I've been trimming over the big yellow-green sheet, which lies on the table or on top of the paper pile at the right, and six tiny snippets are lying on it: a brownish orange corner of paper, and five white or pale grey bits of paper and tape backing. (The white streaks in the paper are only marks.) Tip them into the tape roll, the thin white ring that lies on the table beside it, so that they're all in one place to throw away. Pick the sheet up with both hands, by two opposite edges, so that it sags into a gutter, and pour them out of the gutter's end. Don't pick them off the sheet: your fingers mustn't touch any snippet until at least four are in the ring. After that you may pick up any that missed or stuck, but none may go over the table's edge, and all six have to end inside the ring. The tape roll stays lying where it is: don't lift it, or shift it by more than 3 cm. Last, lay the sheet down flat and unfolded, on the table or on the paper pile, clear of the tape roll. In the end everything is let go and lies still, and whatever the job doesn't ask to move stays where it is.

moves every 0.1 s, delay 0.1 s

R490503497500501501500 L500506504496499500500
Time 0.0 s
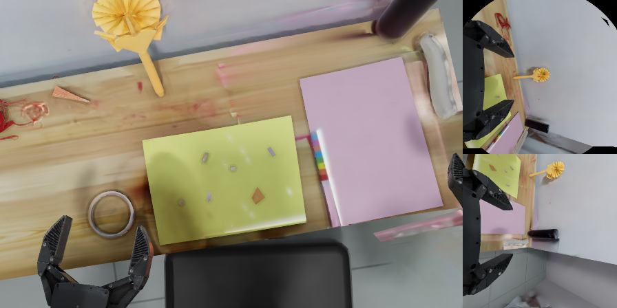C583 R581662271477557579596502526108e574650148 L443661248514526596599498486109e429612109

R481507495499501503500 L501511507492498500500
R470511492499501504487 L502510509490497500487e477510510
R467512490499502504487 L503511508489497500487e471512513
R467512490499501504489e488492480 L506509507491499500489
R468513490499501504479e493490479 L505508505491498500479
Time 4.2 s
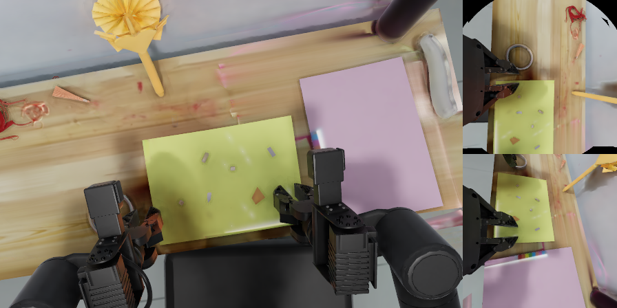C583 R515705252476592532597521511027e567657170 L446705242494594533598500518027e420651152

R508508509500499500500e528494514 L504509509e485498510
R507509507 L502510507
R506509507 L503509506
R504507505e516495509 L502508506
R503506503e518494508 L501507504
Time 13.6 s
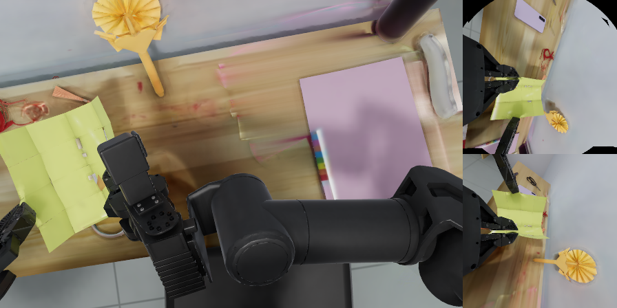C583 R444672262448575541583533545009e559635232 L405672246506575565590467530009e395609124

R492499501 L491501499501499500492
R492499501501499501492e498493506 L492501499502499500492e507502495
R492498501501499502492e499492507 L492501499
R494498503502499501492 L492501500501498501492
R496499502 L494500501
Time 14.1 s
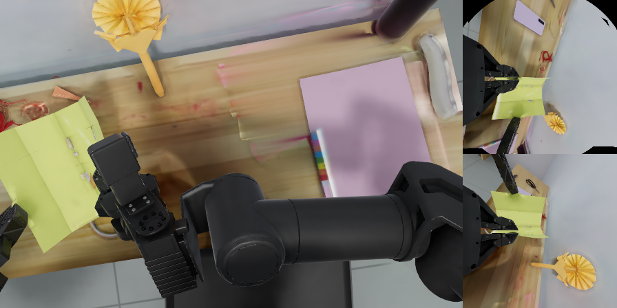C583 R440672262446573542582534547009e557633233 L402672245505574567589467530009e397609122

R497499501
R498498500
R499498501
R499498501
R499498501
R499498500
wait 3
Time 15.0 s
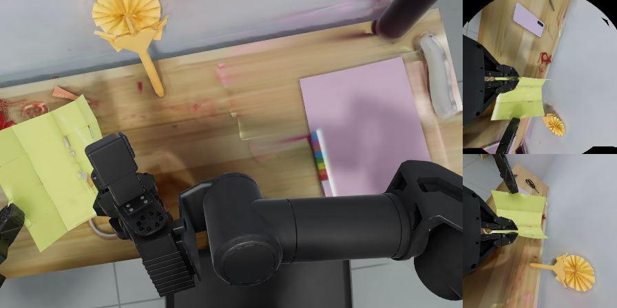C583 R440672263446573542582533547009e557633233 L401672246504574567589467531009e398609122

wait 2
R499499502 L501501498
R498499504 L502501496
R500501500 L501500500
R503502494 L499498505
R502501498 L500499502
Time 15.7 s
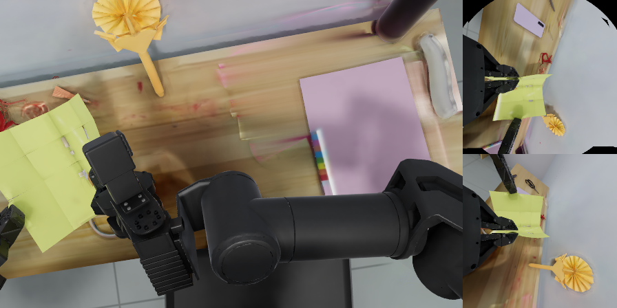C583 R439671263446572543581533548009e556633234 L401672246504574567589467531009e398609121

R500502504 L502501496
R499501505 L502501495
R500500500e502494505 L502500499
R501501496e504495504 L500498503
R503503495 L499498506
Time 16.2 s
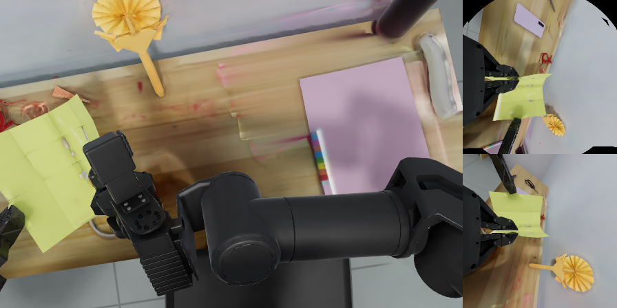C583 R439672263446573542582533547009e557632234 L401673245504574567589467531009e398609121

R503503497 L498498504
R502502501 L500499500
R501501503 L501500497
R500501503 L501500498
hold
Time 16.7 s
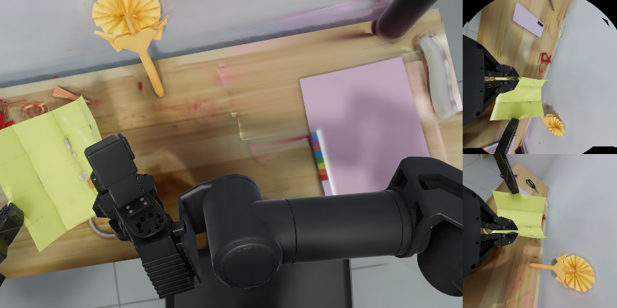C583 R439672263446573542582533547009e557631235 L401672246504574567589467531009e397609122

hold
hold
hold
R499500499499499503492 L502499500501502497492
R498499498498498505492 L503498500503502494492
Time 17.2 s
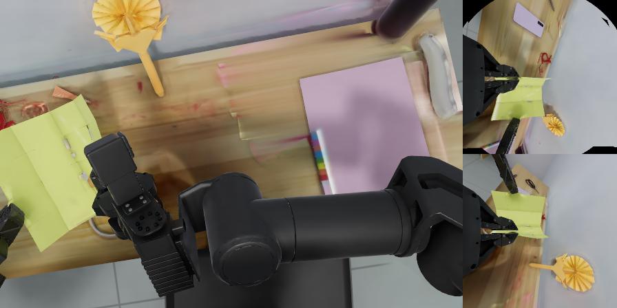C583 R439672263445572542581534548009e557631235 L401672246505573568589466530009e398609122

R500500499497498506492 L500499499503502494492
R499499498497498507492 L500499499503502494492
R499499500497498507492 L501500498502502493492
R498498501496498507492 L501501496502501493492
R501500500498499504492 L499500499501500496492
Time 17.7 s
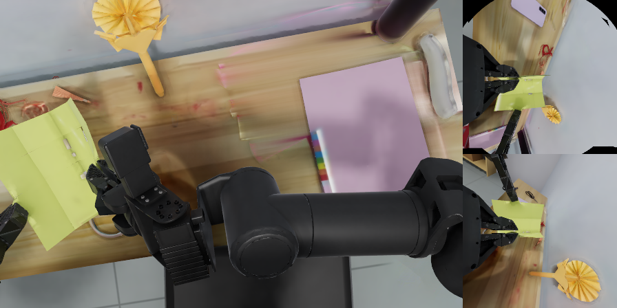C583 R437670262434567535574546550009e562632234 L404671246518568572585453523009e399609121

R504503498 L496500502
R503504494 L496498505
R502504495 L497499504
R501503499 L499500500
R501501503e500495505 L500501497
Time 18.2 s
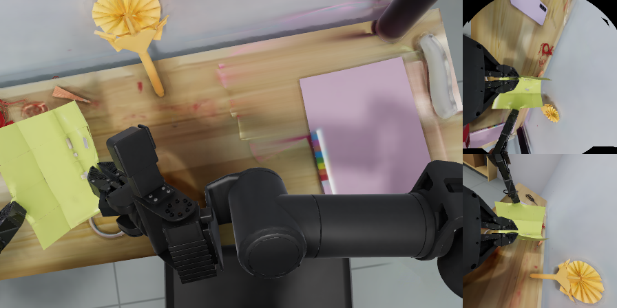C583 R437670261433565534572548550009e564633233 L403671247519567572584451523009e398609121

R501501503e500495504 L500501497
R501501502
R501502500
R501502500
R501502500
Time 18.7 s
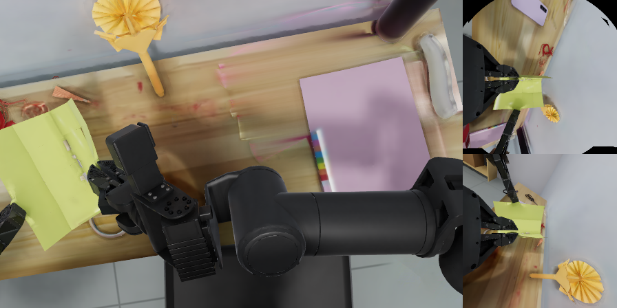C583 R437670261433566534572548550009e564632234 L403671246519567572584451523009e400609120

hold
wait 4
R503501495504500502492 L503501495505500502492
R506501490508500503492 L506501490509500504492
R507505482508499504492 L509504486509500503492
R506505482509499505492 L510504487510500503492
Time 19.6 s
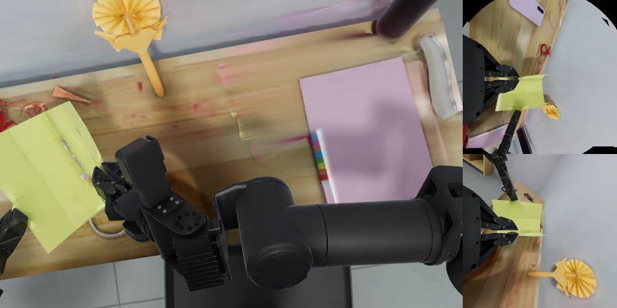C583 R439671260431560540571546553009e567634231 L404671243516561577587454519009e408609116

R507506483509500504492 L510506484510499503492
R506505484509500504492 L512507482509499503492e528481483
R507505480508499504492 L509503486509499503492e515478488
R509507476508499504492 L507502488508500503492
R506504480509499504492 L507505484509500503492
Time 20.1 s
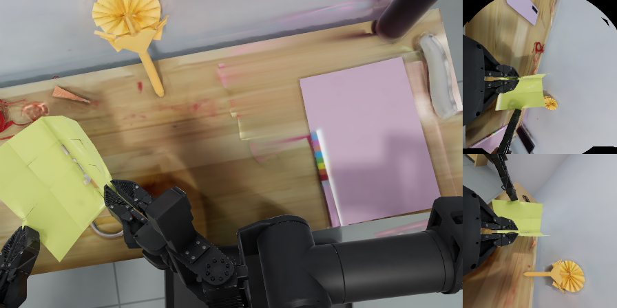C583 R443672253426545550567541561009e574639223 L408672237512547587591459510009e423605107

R504501485509500504492e508511481 L509508480510499503492e517490493
R506503484508500504492e508512478 L507506482509498502492e507490496
R507509480507500504492 L507504487507500502492
R506510484504500502492 L503502493505500502492
R502505493 L502505495e487495501
